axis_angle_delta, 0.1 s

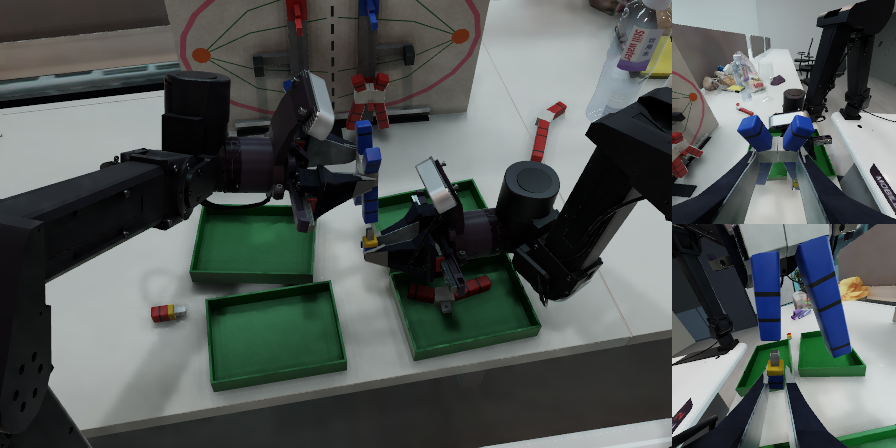R 283 3 90, -3 100 0, 97 3 -25, 15. L 318 15 196, 3 -98 -21, -100 -4 2, 41. Camera -148 109 715, 60 -8 -79, -14 -99 0

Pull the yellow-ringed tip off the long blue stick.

right position: 0.6 -1.9 0.7; rotation: -0.03 0.09 -1.00 2.4; gripper: 0.0
left position: -0.8 0.9 -1.4; rotation: 0.84 0.42 0.34 8.0; gripper: 0.0
